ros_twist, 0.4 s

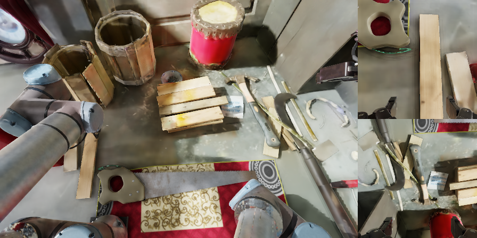R 371 -349 425, 49 1 -87, 0 100 1, 88. L 356 402 106, -19 2 -98, -7 100 4, 74. Camera 93 21 779, 44 2 -90, -1 -100 -2

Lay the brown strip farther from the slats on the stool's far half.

right_twist: {linear: {x: 0.000, y: 0.000, z: 0.000}, angular: {x: 0.00, y: 0.00, z: 0.00}}
right_gripper: {position: 0.088}
left_twist: {linear: {x: 0.000, y: 0.001, z: -0.028}, angular: {x: 0.00, y: -0.01, z: 0.01}}
left_gripper: {position: 0.074}
